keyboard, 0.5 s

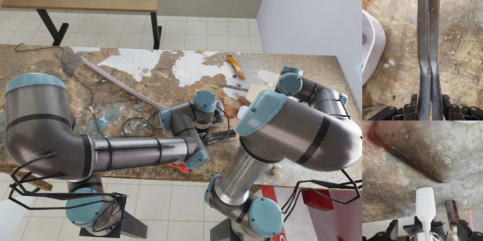R 372 885 413, -21 75 -63, 95 0 -31, 88. L 80 900 424, 0 100 0, 22 0 -98, 40. Camera 993, 0 86 50, 100 0 0

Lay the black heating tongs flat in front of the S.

R> x1 L> a1 f26 x40
